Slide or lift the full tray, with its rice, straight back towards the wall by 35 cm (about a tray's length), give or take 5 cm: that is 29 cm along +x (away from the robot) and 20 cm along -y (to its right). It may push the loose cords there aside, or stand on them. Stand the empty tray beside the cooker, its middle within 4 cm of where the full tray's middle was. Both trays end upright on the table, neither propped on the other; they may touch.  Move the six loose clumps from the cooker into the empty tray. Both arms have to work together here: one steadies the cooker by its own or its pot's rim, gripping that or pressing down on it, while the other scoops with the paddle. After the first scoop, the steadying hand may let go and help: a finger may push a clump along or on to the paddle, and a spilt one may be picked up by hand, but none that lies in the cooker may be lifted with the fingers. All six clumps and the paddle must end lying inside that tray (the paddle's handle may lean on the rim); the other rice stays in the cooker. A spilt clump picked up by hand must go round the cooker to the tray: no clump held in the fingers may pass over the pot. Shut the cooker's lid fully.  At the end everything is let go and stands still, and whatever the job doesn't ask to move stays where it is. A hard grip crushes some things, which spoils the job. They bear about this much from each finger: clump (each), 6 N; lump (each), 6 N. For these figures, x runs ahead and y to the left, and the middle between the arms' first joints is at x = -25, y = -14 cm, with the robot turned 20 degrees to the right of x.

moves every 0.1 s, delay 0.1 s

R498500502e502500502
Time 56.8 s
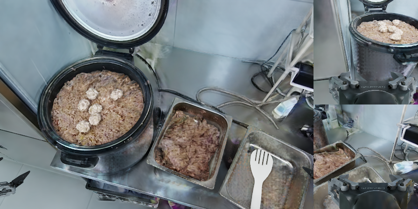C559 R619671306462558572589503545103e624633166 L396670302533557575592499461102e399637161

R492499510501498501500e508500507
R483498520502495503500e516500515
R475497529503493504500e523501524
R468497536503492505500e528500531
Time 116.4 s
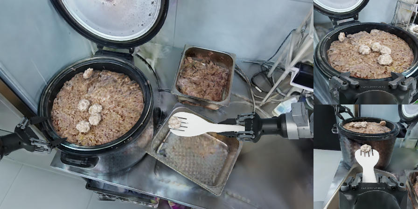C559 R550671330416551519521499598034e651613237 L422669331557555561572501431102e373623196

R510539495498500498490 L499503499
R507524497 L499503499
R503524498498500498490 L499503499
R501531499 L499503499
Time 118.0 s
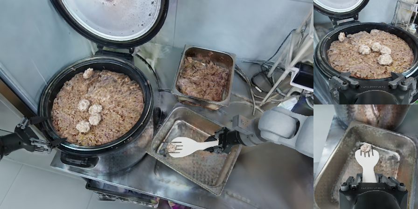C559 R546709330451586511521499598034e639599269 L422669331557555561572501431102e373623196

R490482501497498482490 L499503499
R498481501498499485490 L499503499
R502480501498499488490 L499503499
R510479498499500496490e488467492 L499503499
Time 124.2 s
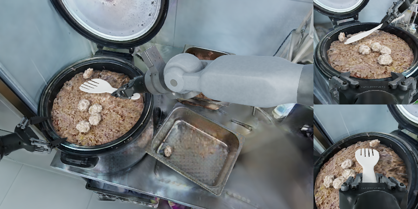C559 R465662360431567528557527578034e587572299 L422669331557555561572501431102e373623196

R493505511e498515510 L499503499
R493504512500501500490e499516510 L499503499
R493503513 L499503499
R491501511500503501490 L499503499
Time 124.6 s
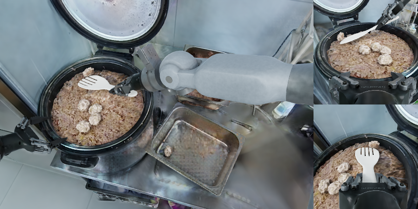C559 R462664365431567528557527577034e585576302 L422669331557555561572501431102e373623196

R488501508500505501490 L499503499
R490500503 L499503499
R491500502500504500490e499511506 L499503499
R490499501500505500490e500513507 L499503499
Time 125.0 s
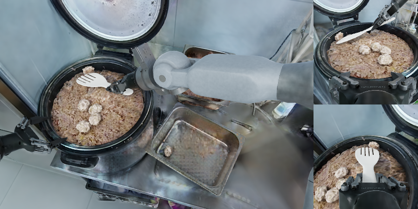C559 R459664367433567532561527574034e582578304 L422669331557555561572501431102e373623196

R490499500500505501490 L499503499
R492499501501504501490 L499503499
R492499502501504501490 L499503499
R494499502501503501490e501511505 L499503499
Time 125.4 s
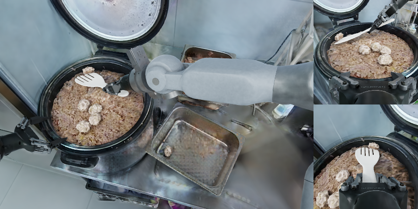C559 R457664366435567535566527570034e582580305 L422669331557555561572501431102e373623196

R494499503501503501490e502514506 L499503499
R494498503501504501490 L499503499
R494498504501504501490 L499503498
R496498505 L499503498
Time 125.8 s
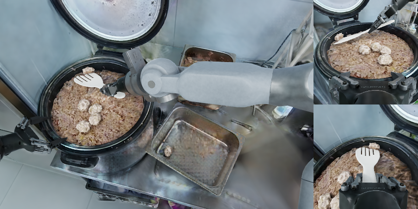C559 R455665365436567537568528567034e582583307 L422669332557555561572501431102e373623196

R498498505e501507503 L499503499
R499498506e502507503 L499503499
R499498506 L499503499
R499497506 L499503498
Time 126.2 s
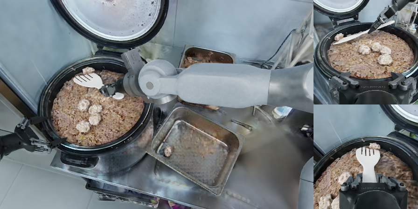C559 R454665365437567538569528567034e581585307 L422669332557555561572501431102e373623196

R500497506 L499503499
R500497506 L499503499
R500497506 L499503499
R500497506 L499503499
R500497506 L499503498
R500497506 L499503498
R500497506 L499503499
R500497506 L499503499
R500497504503501500490 L499503499
R500497501504501499490 L499503499
R502497496506501498490 L499503499
R504497491508500496490e505501499 L499503498
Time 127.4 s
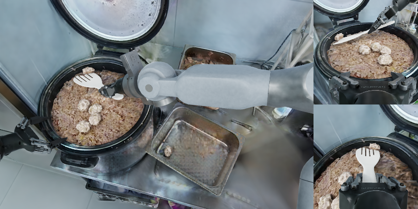C559 R454665365437567540570526567034e581584307 L422669331557555561572501431102e373623196

R506494489509498497490e512503498 L499503498
R506490487509497501490 L499503499
R509486490509496502490 L499503499
R511485491509494503490 L499503499
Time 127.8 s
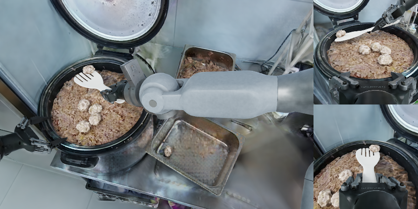C559 R456662362438563547569516570034e585584306 L422669331557555561572501431102e373623196

R509487495507496503490 L499503499
R508493496504498502490 L499503499
R503496497502498501490e509505499 L499503499
R502498499e506506500 L499503499
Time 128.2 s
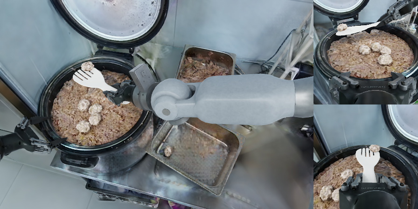C559 R459657360433556549565511576034e591583304 L422669331557555561572501431102e373623196

L499503499
L499503499
L499503499
L499503499
L499503499
L499503499
L499503499
L499503499
L499503499
L499503499
L499503499
R503499495500499499490 L499498499
R507497489500499497490 L499494499
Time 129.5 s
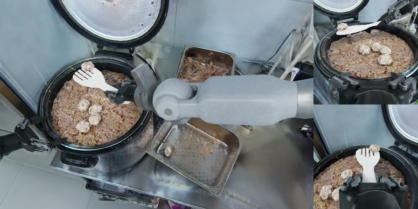C559 R460657360433555549564511576034e593585304 L422669331557555561572501431102e373623196

R513494479499497495490 L501488500499500501460
R516491471498496494490 L504482504500500501460
R512492479499497496490 L506482505502501500460
R511492478499497496490 L511485508502500500460
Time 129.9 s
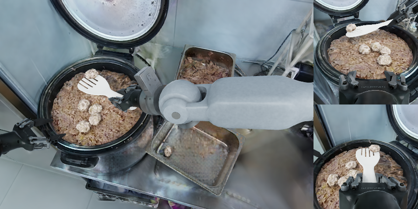C559 R465655351435561545562507578034e598580300 L422667331556558559573500431067e372623197

R516494472498496495490 L514490510501499500460
R514491475499496496490 L516489510502500500460
R514492475499496495490 L516492511502499500467
R516492471499496494490 L518493512501499501481
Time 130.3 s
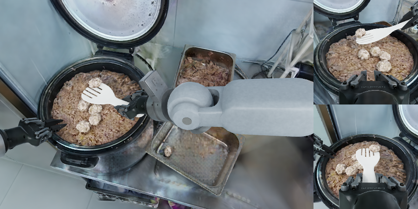C559 R471653342437566541558505581034e603576294 L426665334555558560574500433012e371623201

R514491474499496495490 L518494509
R514492475499496495490 L517493510501499500500
R516492472498496494490e507478476 L517494512
R514492474499496495490e504476475 L518494510501500500500e497494515
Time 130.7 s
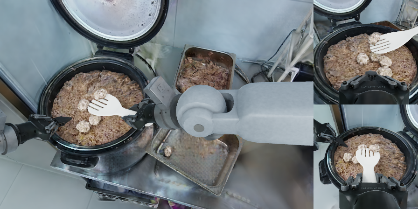C559 R478650331441572536553502584034e607571288 L432666338552560561576500435000e370622206

R516494476499496495490 L517495511501499501500e497494517
R519497472498496494490 L519495513500498501500
R512497480499498496490e501481478 L517493509
R505504487500498498490e493480484 L513498507
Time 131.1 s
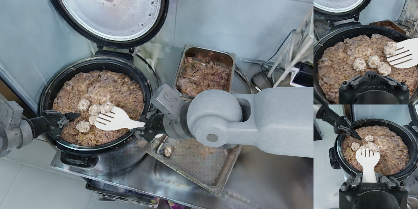C559 R484649322444577532549500587034e610565280 L438667342550562561577500437000e368620212

R506514491500499497490 L512504508502499500500
R504520493 L514509504
R500520498 L513509499
R500517500e488491500 L514504496
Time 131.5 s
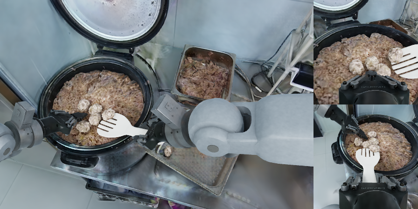C559 R486651318445578531548499588034e608560276 L442670344549562561578501437000e368620216

R501511499e488488496 L518499493
R502504500 L522497489
R501502500 L522496488
L522496488
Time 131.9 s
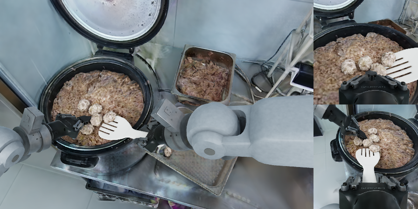C559 R486656318446578530548499588034e605558276 L446672342548561562578502438000e368620216

Re492490494 L521496489
Re490488492 L525496486
L528496483499503498500
R500501499501500502490 L525493485498504498500
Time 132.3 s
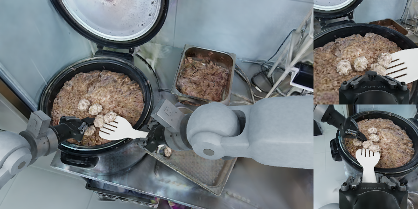C559 R486656318446579531548498588034e604555274 L450672341545562565581504441000e368620216

R501501499502500504490 L522489487498506497500
R503500498503500506490 L515486492499505497500
R504500497503500507490 L507485496500503498500
R504501497503500507490 L502484501
